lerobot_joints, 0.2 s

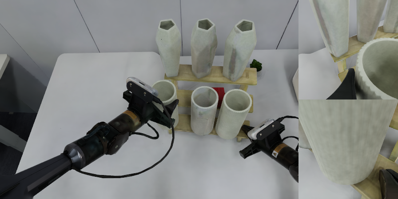R joints 2 116 -22 -32 -61 -5, 344 -190 65, 71 51 -49, 60 -80 2, 0. L joints -33 83 -43 1 -11 0, 358 73 262, 76 -50 -42, -55 -83 0, 76. Camera 5 -2 862, 49 17 -86, 8 -99 -14
{"right_j1.pos": 1.9, "right_j2.pos": 116.1, "right_j3.pos": -22.3, "right_j4.pos": -32.1, "right_j5.pos": -61.5, "right_j6.pos": -4.9, "right_grip.pos": 0, "left_j1.pos": -33.3, "left_j2.pos": 83.5, "left_j3.pos": -43.5, "left_j4.pos": 1.3, "left_j5.pos": -11.2, "left_j6.pos": 0.1, "left_grip.pos": 77}

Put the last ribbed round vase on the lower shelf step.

{"right_j1.pos": 1.5, "right_j2.pos": 118.0, "right_j3.pos": -21.7, "right_j4.pos": -31.3, "right_j5.pos": -57.8, "right_j6.pos": -5.1, "right_grip.pos": 0, "left_j1.pos": -34.1, "left_j2.pos": 84.3, "left_j3.pos": -44.6, "left_j4.pos": 2.6, "left_j5.pos": -12.3, "left_j6.pos": -1.3, "left_grip.pos": 35}
